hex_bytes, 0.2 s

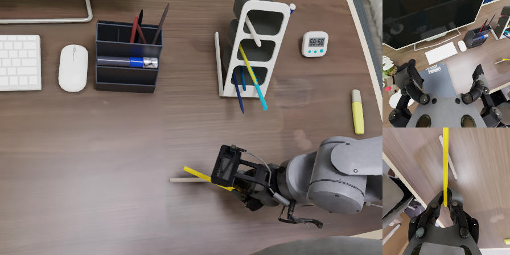R 259 727 106, -35 94 2, 36 11 93, 7. L -287 434 168, 19 57 80, 97 3 -26, 121. Camera 802, 21 93 30, 98 -22 0

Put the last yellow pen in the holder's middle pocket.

8068017FD800800800FFF800800800800800800000
